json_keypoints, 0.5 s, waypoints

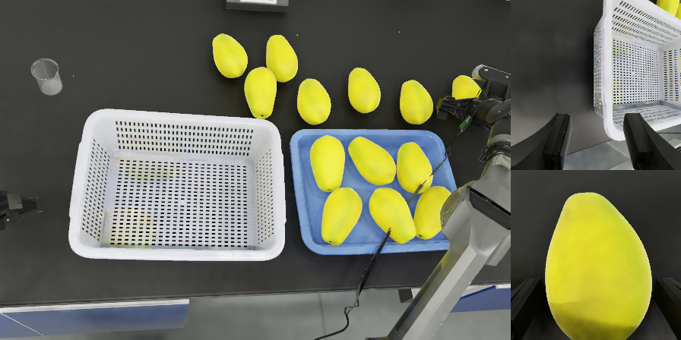R 545 -637 18, 61 -19 -77, -25 -97 4, 84. L 253 215 168, 38 -53 -76, -4 -83 56, 44. Camera -3 -1 859, 42 -17 -89, -6 -99 16
{"right": {"points": [471.6, -615.0, 110.3, 558.2, -586.9, 16.4, 532.6, -687.7, 20.3]}, "left": {"points": [207.5, 279.3, 259.1, 252.1, 189.0, 186.4, 254.6, 241.9, 150.4]}}

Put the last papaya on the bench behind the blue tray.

{"right": {"points": [463.7, -610.8, 146.3, 554.4, -587.6, 54.8, 527.2, -688.0, 61.9]}, "left": {"points": [207.6, 279.2, 259.3, 252.2, 188.4, 186.9, 254.7, 242.2, 150.3]}}
